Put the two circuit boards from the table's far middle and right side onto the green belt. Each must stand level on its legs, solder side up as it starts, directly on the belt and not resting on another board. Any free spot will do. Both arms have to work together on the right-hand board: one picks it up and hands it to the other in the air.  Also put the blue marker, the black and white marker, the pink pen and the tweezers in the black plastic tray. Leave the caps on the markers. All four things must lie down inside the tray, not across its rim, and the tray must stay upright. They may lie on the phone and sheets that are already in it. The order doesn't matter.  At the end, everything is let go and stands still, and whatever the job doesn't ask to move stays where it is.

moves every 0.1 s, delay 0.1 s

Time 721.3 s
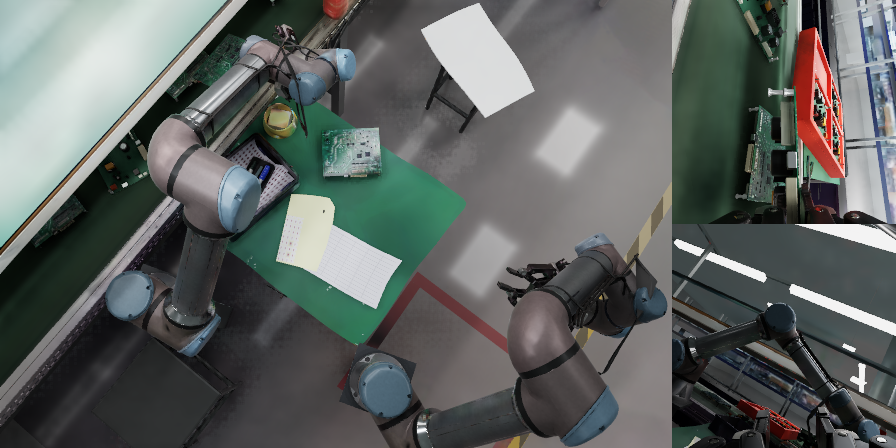C578 R598810281409477534541451577037 L437831429411540523466409524012

L493502504
L497501502
L498501501
hold
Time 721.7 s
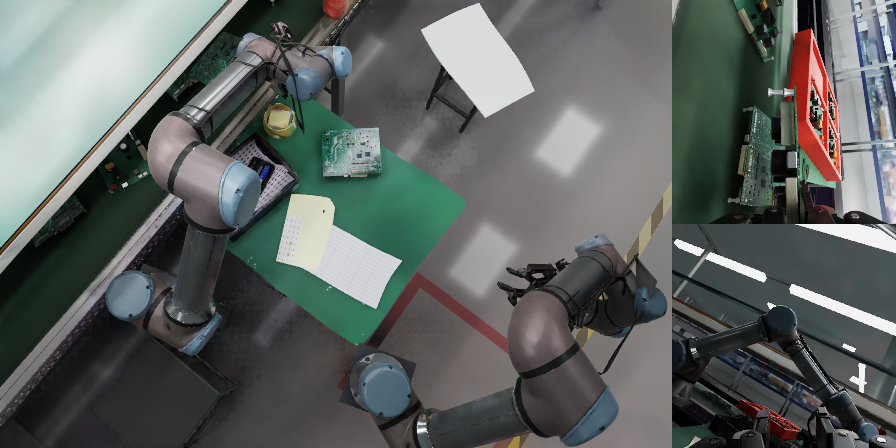C578 R598810281409477534541451577037 L435832431410538522467409524012

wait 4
L501505500
L501511500
L502516500
L502519500
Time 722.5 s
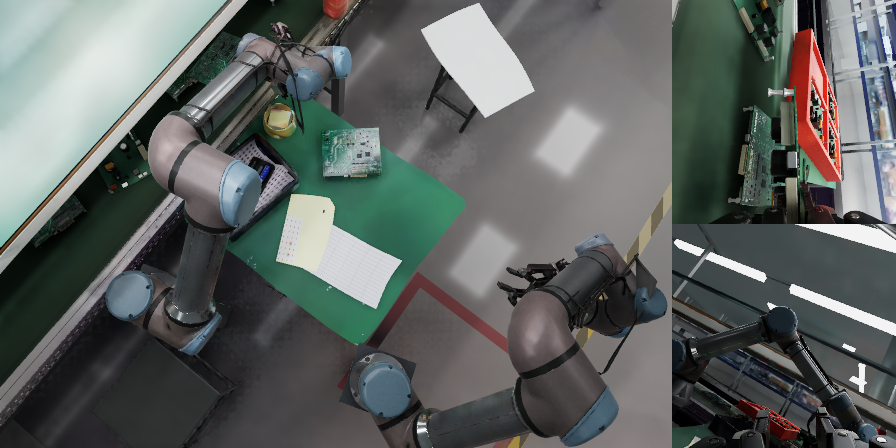C578 R598810281409477534541451577037 L434833431410538522467409524012

L502521500500501500490
L502521499
L502522499
L502522500500502500490
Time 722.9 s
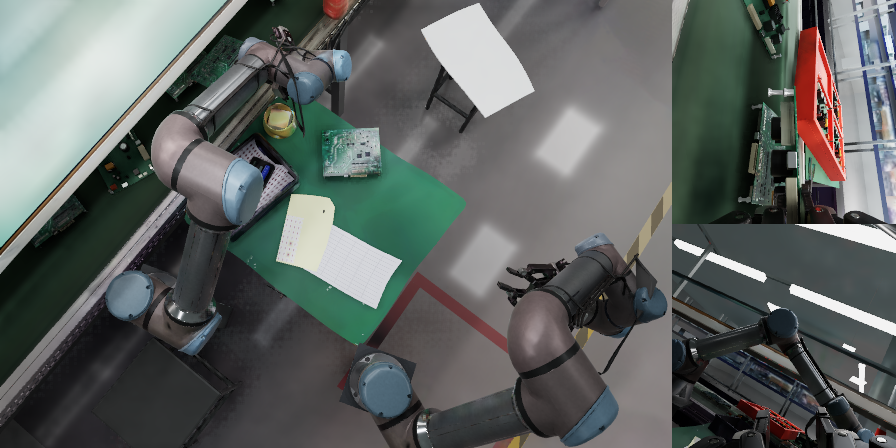C578 R598810281409477534541452577037 L435837431410538522467408523012

L502522500
L502522500
L502522500
L503522500500502500490
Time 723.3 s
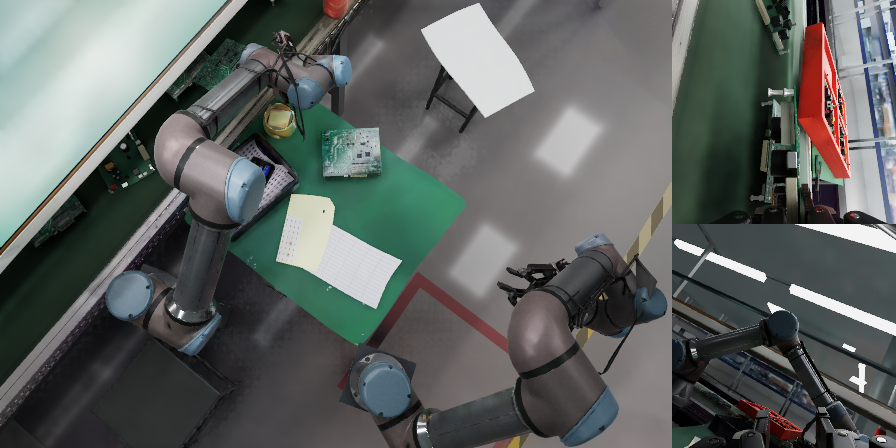C578 R598810281409477534541451577037 L435843431410538523467408524012

L503522499
L503522499
L502520499
L501517499
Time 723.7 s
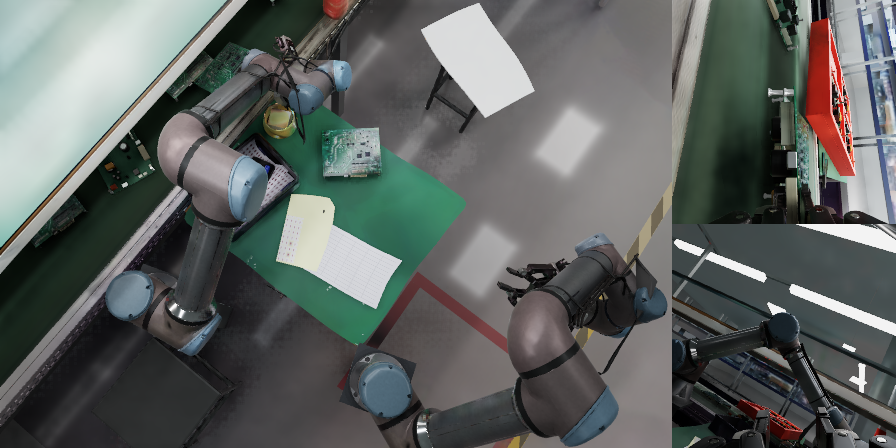C578 R598810281409477534541451577037 L435848431411538524468408524012

L501515499499501500514
L501513499498501499500
L502513499497501497506
L503515497495500495506
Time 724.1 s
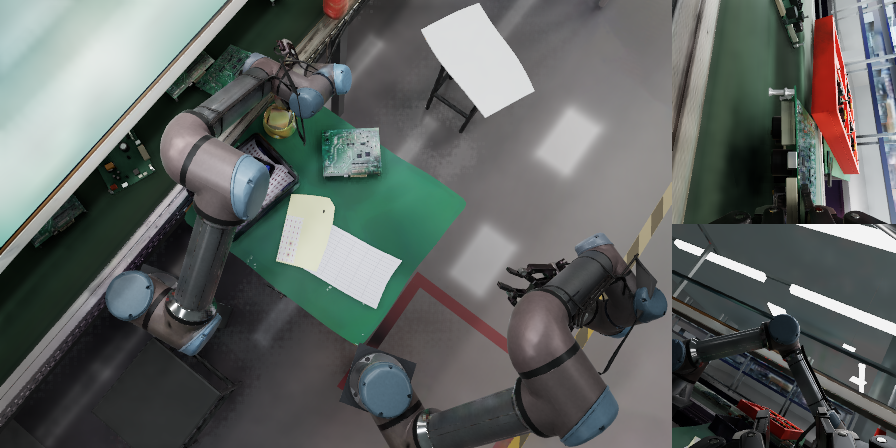C578 R598810281409477534541451577037 L436851431411538525468409524016

L503516497494500493504
L504517496493500491500
L504518496493500490509
L503517497492500490510
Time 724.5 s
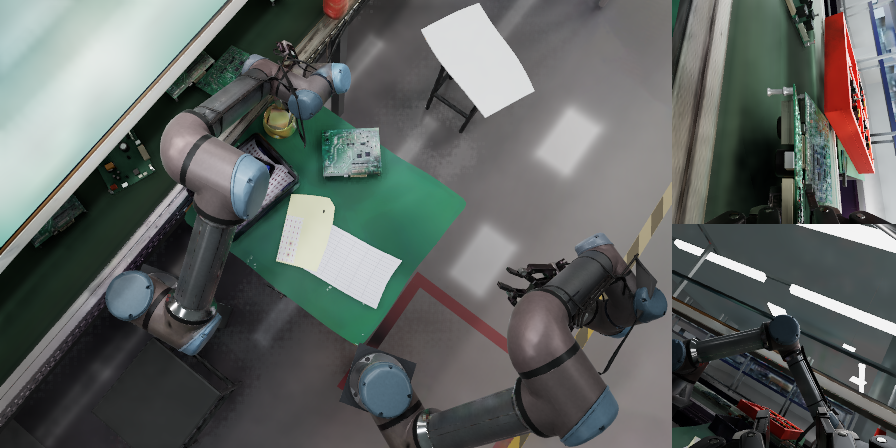C578 R598810281409477534541451577037 L437855431413544523463412529021

L503516497493500490509
L502514498493500490508
L502513498494500491507
L501511499495500492506
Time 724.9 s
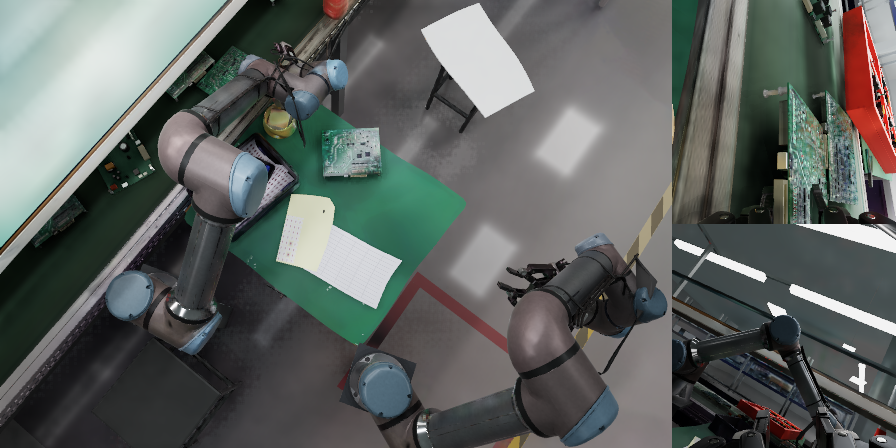C578 R598810281409477534541451577037 L437860430417552520456417534030

L503507499496500494500
L504503499498500496500
L508498498
L512494497
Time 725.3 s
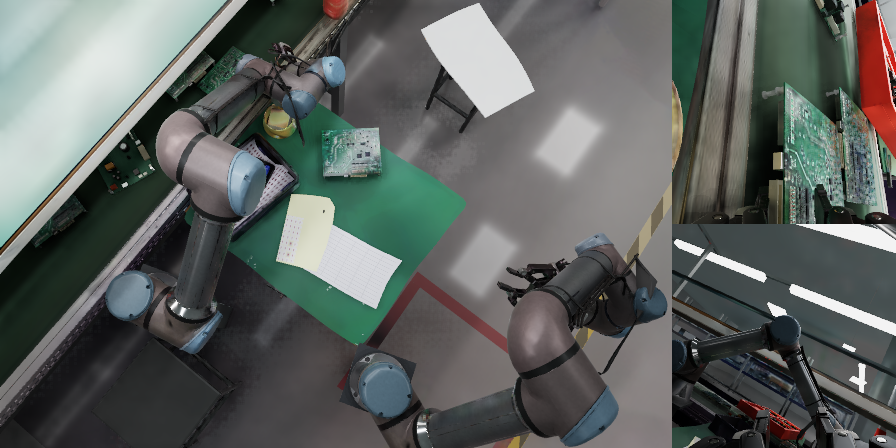C578 R598810281409477534541451577037 L438862430420557518452421537035

L515491497
L517489496
L515490497
L516489497
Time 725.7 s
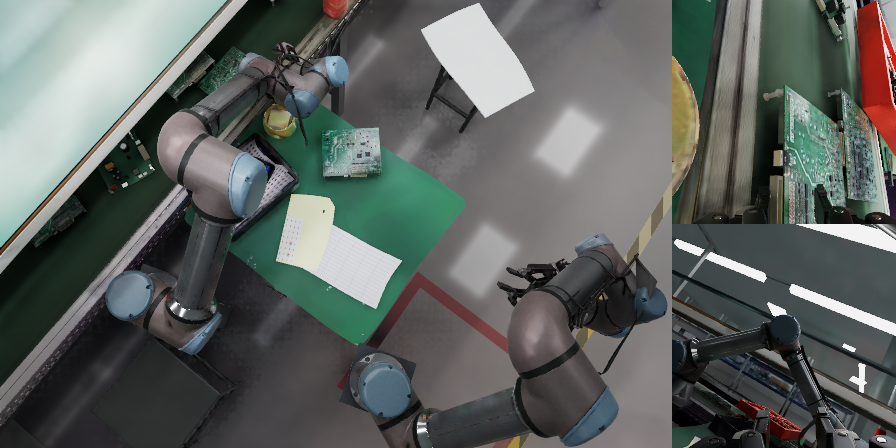C578 R598810281409477534541451577037 L440861429420557518451421537035

L516488497
L514489497
L512490497
L509486498
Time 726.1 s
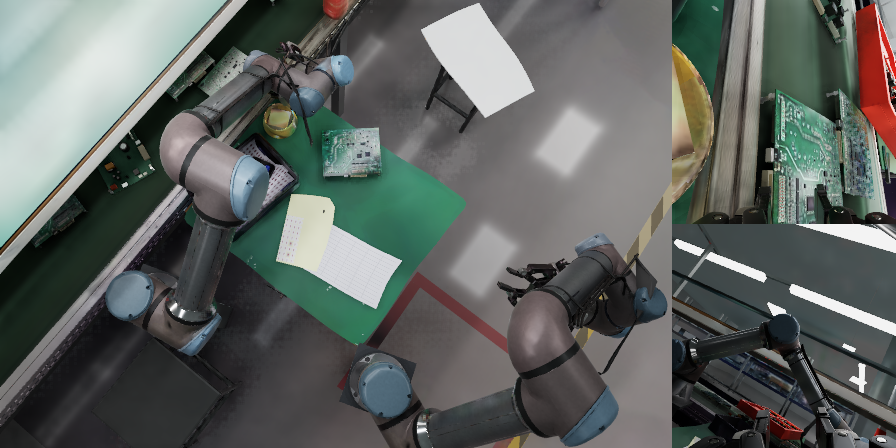C578 R598810281409477534541451577037 L444859428420557518451421537035

L506482499
L504484499
L502481500
L502479500
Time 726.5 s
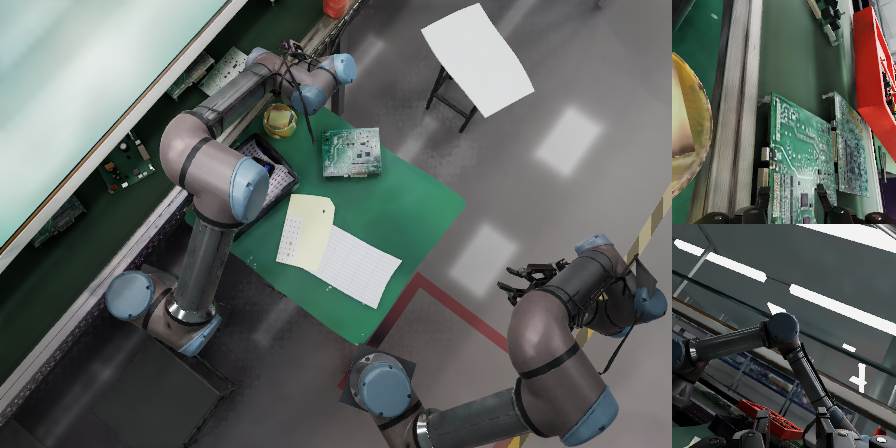C578 R598810281409477534541451577037 L445856428420557518451421537035

L502482500
L502486500
L501491499
L501494499
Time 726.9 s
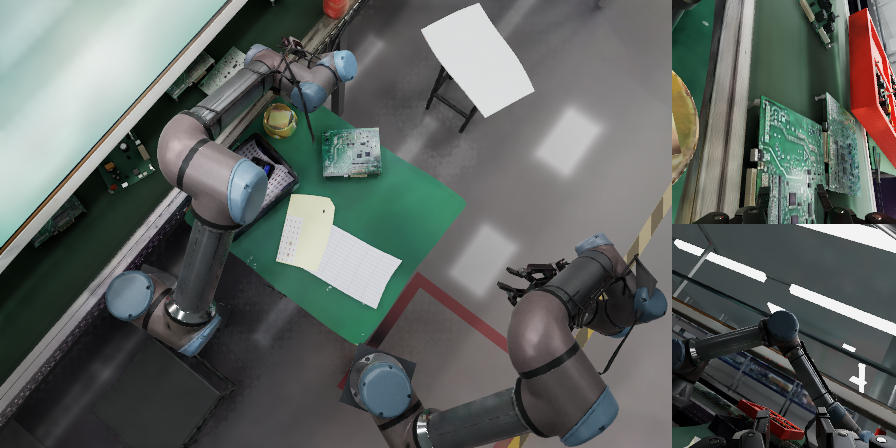C578 R598810281409477534541451577037 L445852428420557518451421537035

L501496499
L501497499
hold
hold
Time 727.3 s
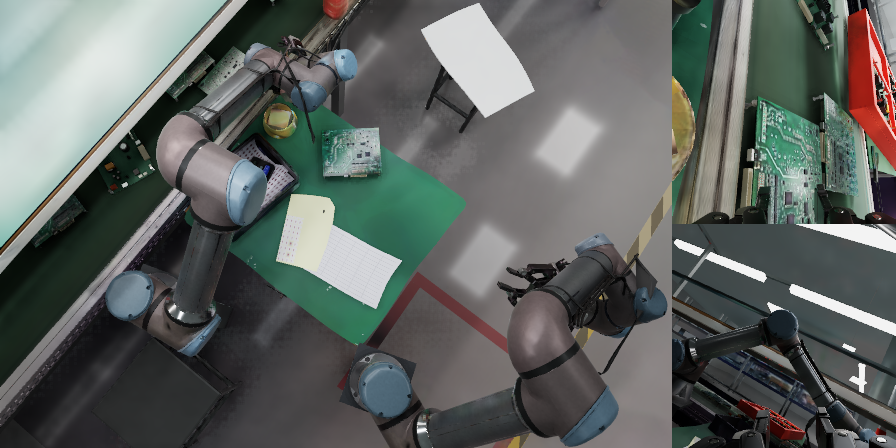C578 R598810281409477534541451577037 L445851428420558518451421537035

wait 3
L505502500
L521502499502500499500
L544503496505499498500
L572505491508498496500
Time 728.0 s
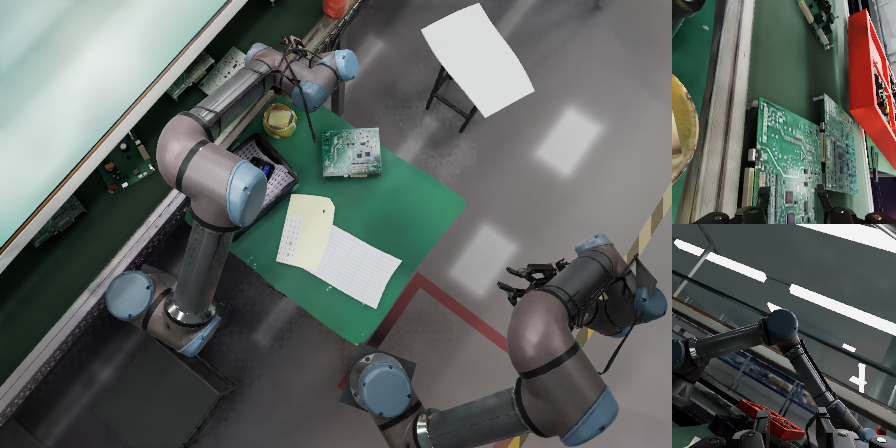C578 R598810281409477534541451577037 L447851427421558518451421537035

L598507483511497495500
L621507471514496493500
L599506474511496494500
L610507461513496494500
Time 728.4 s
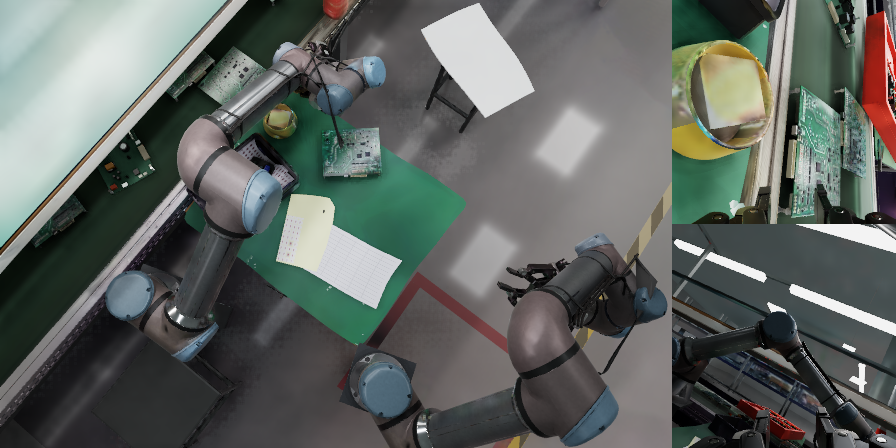C578 R598810281409477534541451577037 L468852424423559522447420529035

L617507448514495493500
L594506455511496495500
L603506441512495494500
L605506429513495494500
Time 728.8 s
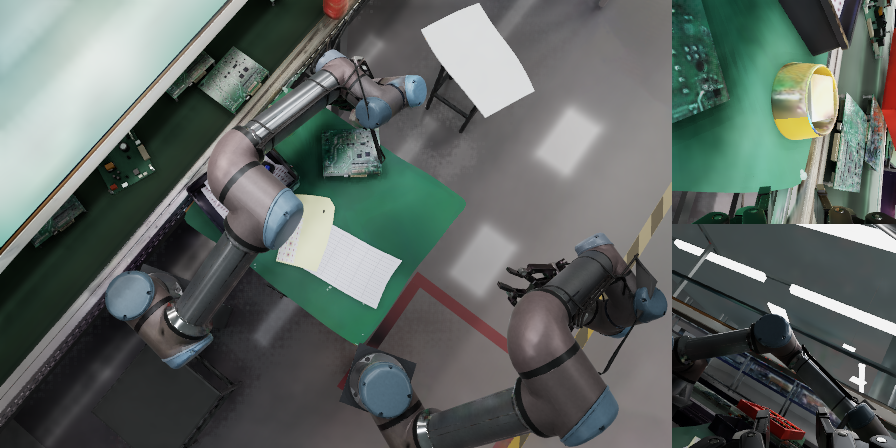C578 R598810281409477534541451577037 L494853413425561525442421518035

L582505441510496495500
L584505430511495495500
L579505424511495495500
L576505420511495495500
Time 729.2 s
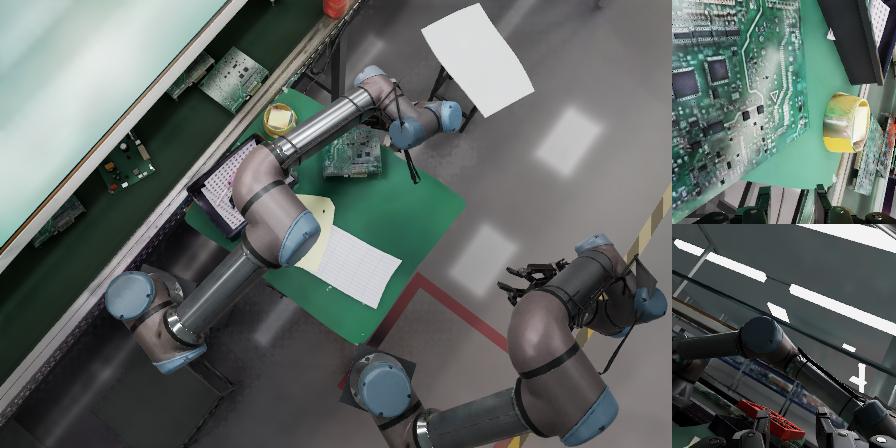C578 R598810281409477534541451577037 L516853398427562528437423508035

L566505424510495495500
L549504439508496496500
L532504459505497498500
L518503475503498499500
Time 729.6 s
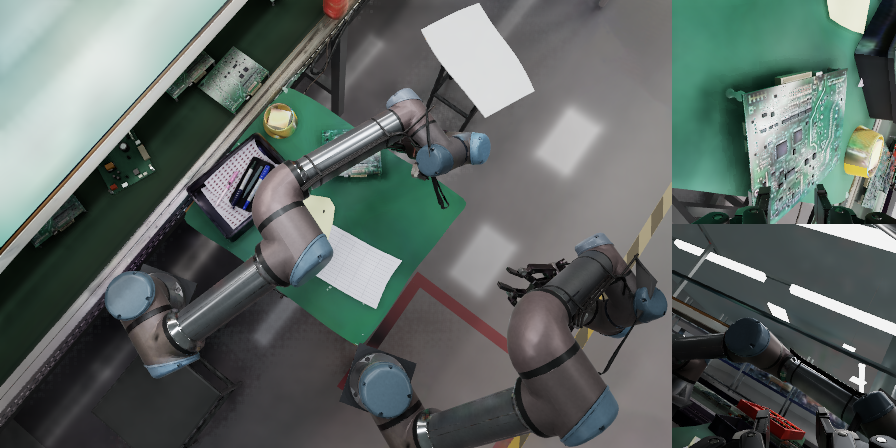C578 R598810281409477534541451577037 L532854380429563531434425499035

L509503487
L504503494
L502503498
L501503499
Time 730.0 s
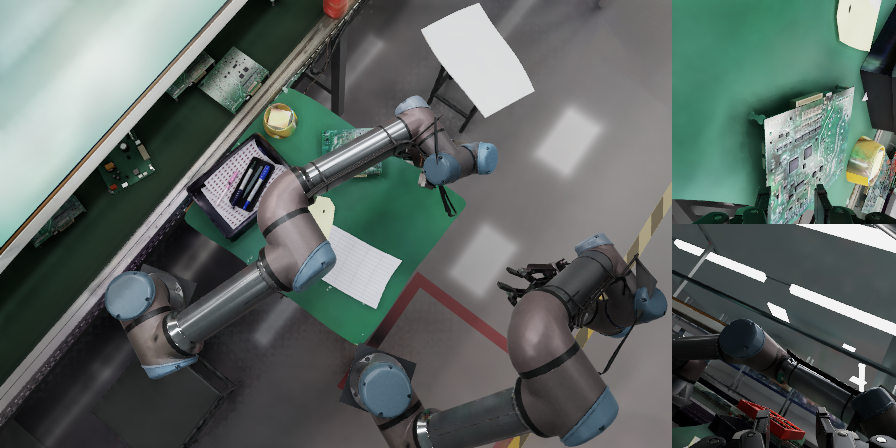C578 R598810281409477534541451577037 L535854375429563531433426497035

L500502500
hold
hold
hold
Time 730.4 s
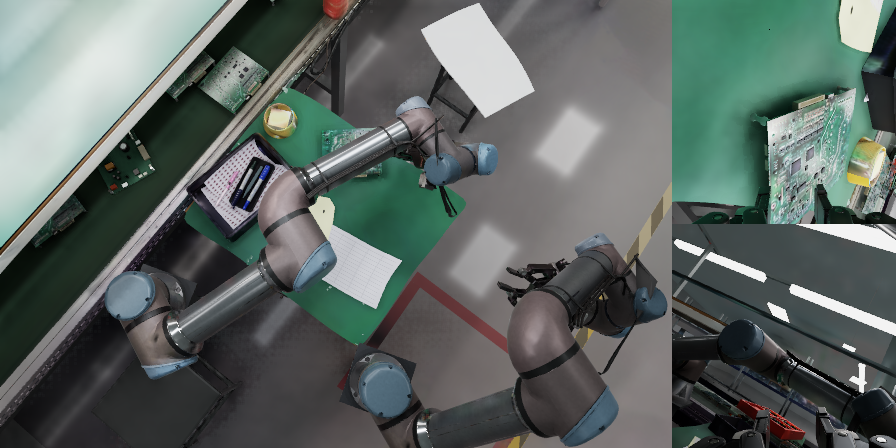C578 R598810281409477534541451577037 L535855375428563531433425497035

hold
L499502501500500500493
L499503501500500500493
L498507502500500500493
L498509504
L497509504
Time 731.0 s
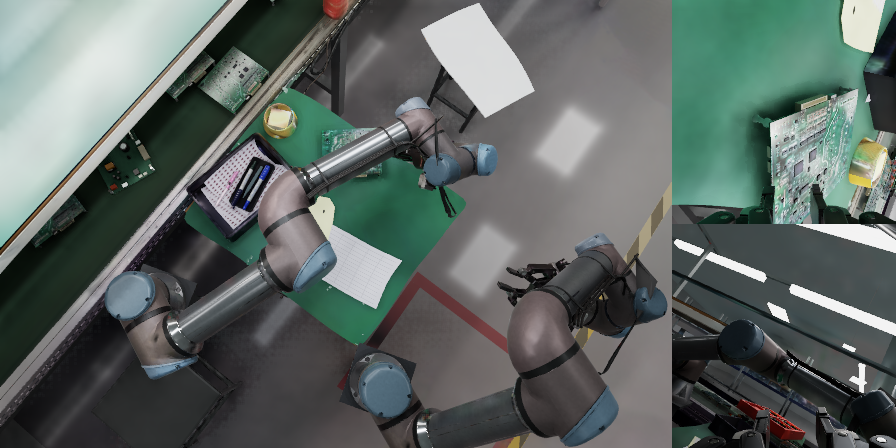C578 R598810281409477534541451577037 L535856375428563531433425497028

L497509504
L497509504
L497509504
L497507504
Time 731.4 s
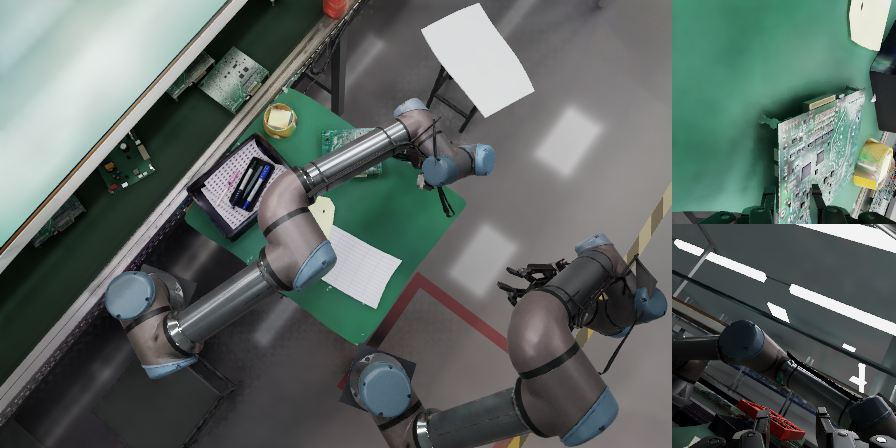C578 R598810281409477534541451577037 L534858376428563531434425497028

L496506504
L495505504
L495503504
L495501504
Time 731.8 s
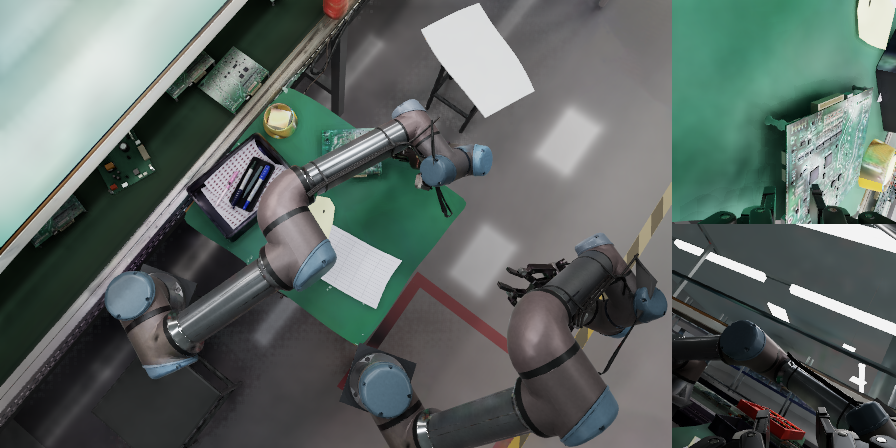C578 R598810281409477534541451577037 L533861377428562531434425497028

L495500503
L496499503
L496499502
L496498502
